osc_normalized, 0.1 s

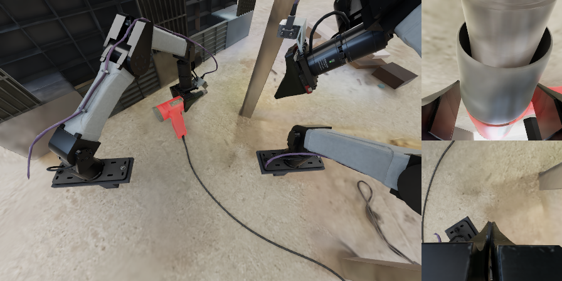R 122 -232 296, 31 60 -74, 84 -54 -8, 0. L 361 68 25, -16 0 -99, -81 -57 13, 87. Camera -189 -9 572, 52 -8 -85, -8 -100 4

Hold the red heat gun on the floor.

[0.000, 0.000, 0.000, 0.000, 0.000, 0.000, 1.00, -0.001, -0.008, 0.002, -0.002, 0.005, -0.003, -0.92]
